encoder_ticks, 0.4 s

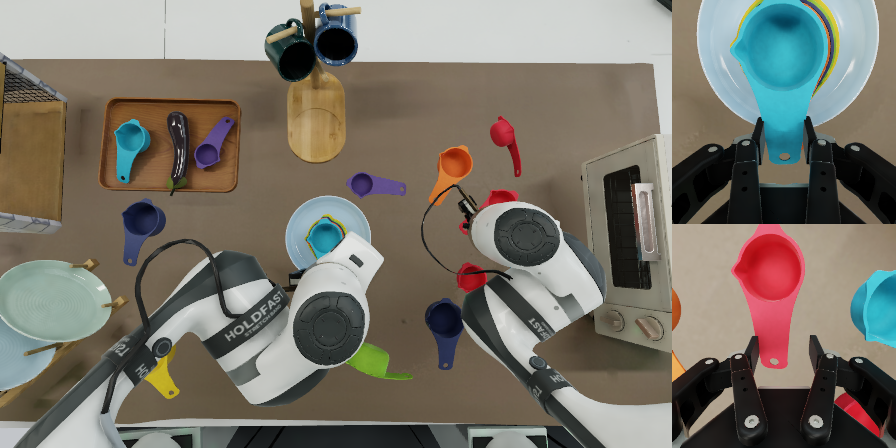R joints 10 9 4 -131 -27 141 92, 538 -313 26, 15 -25 -96, -82 -57 2, 54. L joints -30 11 -19 -118 15 133 -59, 445 8 82, 13 2 -99, 7 -100 -1, 34. Camera 461 -5 753, 11 0 -99, 0 -100 0
2159,2154,2093,562,1737,3654,3095,54,1704,2173,1830,710,2215,3563,1378,34

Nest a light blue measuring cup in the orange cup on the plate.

2159,2175,2086,577,1733,3669,3102,54,1701,2192,1833,719,2237,3581,1359,0
